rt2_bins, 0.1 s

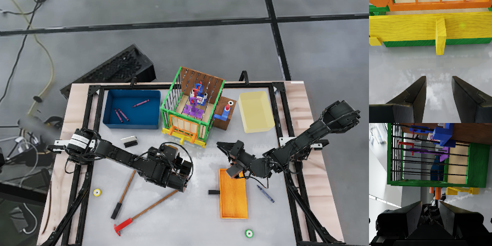R 1 -132 165, 58 80 -16, -2 -18 -98, 31. L -1 49 68, 68 -30 -67, -40 -92 1, 25. Camera -277 -1 1026, 40 1 -92, -1 -100 -1

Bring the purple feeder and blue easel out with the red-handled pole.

0 132 146 120 126 128 114 147 111 141 127 132 141 117 170
